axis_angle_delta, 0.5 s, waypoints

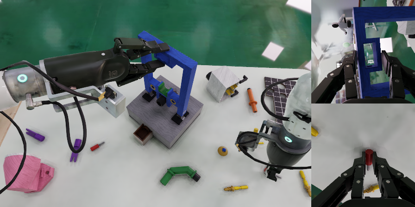R 350 -338 15, -12 -23 -97, 87 -49 1, 12. L 547 -1 322, 43 -88 -21, -10 19 -98, 42. Camera 238 -3 651, 49 4 -87, 2 -100 -3

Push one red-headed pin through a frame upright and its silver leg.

right position: 0.7 1.2 5.6; rotation: 0.24 0.09 0.97 8.7; gripper: 0.0
left position: 0.0 0.0 0.0; rotation: -0.43 -0.20 0.88 0.1; gripper: 2.8
